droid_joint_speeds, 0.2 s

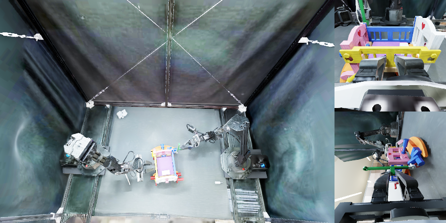R joints -44 24 56 -67 -88 99, 64 -102 118, -40 92 2, 0 2 -100, 13. L joints -22 11 60 -36 -59 12, -48 63 98, 14 -96 -26, -99 -14 0, 16. Camera -262 9 1215, 47 -1 -88, 2 -100 2

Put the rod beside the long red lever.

[0.05, 0.00, -0.04, 0.04, 0.02, 0.03, 1.00, 0.00, 0.00, 0.00, 0.00, 0.00, 0.00, 1.00]
